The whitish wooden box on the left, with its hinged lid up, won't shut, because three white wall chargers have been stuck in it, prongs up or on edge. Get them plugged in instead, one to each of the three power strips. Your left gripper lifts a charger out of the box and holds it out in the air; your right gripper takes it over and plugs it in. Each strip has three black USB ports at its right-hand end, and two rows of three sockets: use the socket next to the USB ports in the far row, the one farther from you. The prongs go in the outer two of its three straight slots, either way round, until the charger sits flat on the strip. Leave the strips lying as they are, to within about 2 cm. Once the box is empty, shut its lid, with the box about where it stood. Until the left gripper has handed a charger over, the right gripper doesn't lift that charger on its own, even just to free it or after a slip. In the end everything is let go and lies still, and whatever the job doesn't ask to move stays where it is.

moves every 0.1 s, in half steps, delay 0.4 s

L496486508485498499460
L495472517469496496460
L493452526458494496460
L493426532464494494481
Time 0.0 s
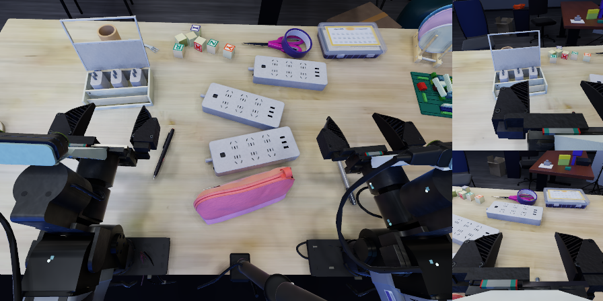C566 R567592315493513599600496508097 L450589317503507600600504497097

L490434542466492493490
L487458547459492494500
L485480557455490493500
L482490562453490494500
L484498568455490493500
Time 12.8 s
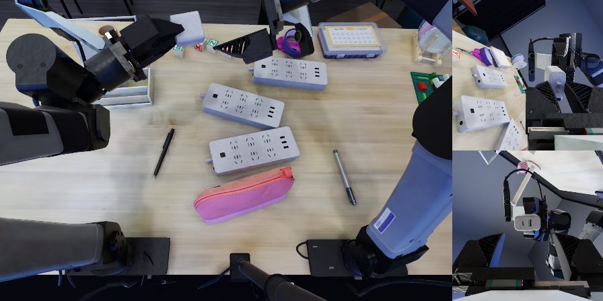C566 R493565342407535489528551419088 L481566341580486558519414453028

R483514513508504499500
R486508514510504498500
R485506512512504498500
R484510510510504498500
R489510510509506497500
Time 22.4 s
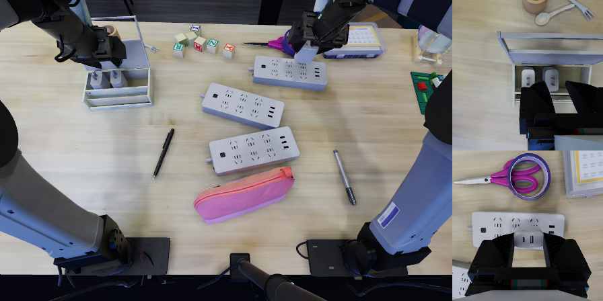C566 R558606375504589545600500491048 L429606361494590543599501512041

R496496499
R496496499
R496496499
R496498499
R496496499
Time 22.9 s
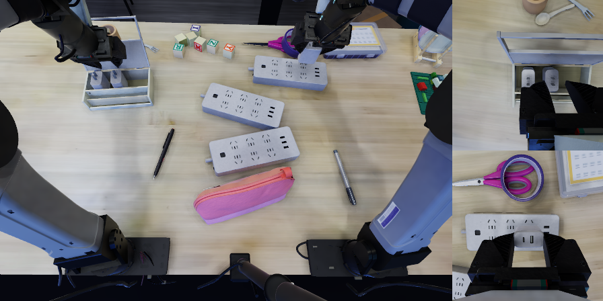C566 R560606375508589545599497489048 L429606361494590543599501512041

R496498499
R496498499
R499502503499500503490
R501508504499502503490
R502512506497504503490
R503518509497504503490
R506520511497506503490
R504516511497504503490
R504506511
R504498511
R504496511501504504490
R504496511501504504490
R504494511501504504490
R503496509
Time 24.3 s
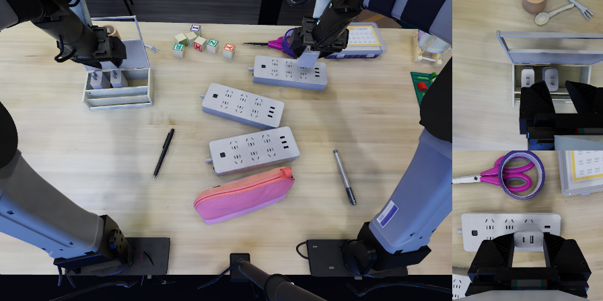C566 R560610375508590543599496489048 L429606360494590543599501512041

R501500504
R499504498
R498506494
R498504494
R501502496
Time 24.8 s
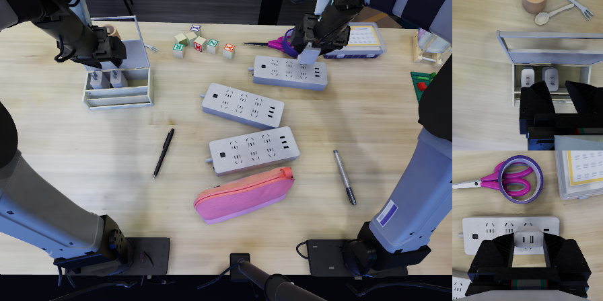C566 R561608377508589544599497488048 L429606360494590543599501512041

R501502496
R501502496
hold
hold
hold
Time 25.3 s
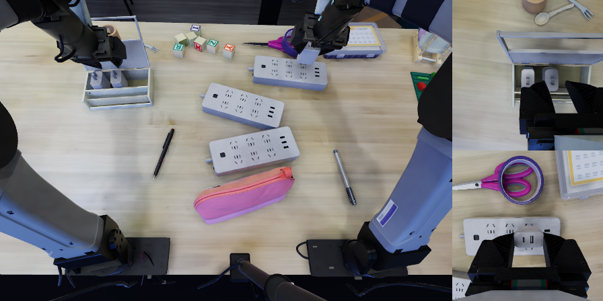C566 R560609377507589544599498487048 L429606361494590543599501512041

hold
hold
hold
R503498501
R503498503502500499490
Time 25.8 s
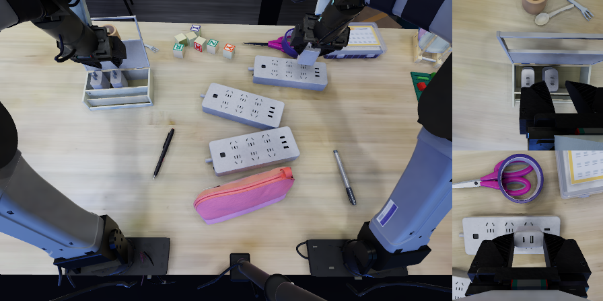C566 R561609377507590543599498487048 L429606361494590543599501512041

R503498503
R503498503
hold
hold
hold
R499498504
R500498506503496497490
R499498504
R499498504
R499498504
R499498504
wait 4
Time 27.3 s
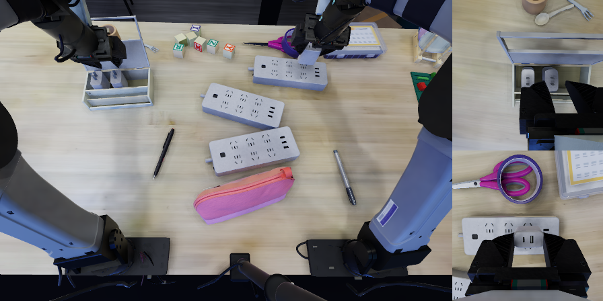C566 R561609377507590544599498488048 L429606361494590543599501512041

hold
R501502497
R501502497
R501502496
R499502496
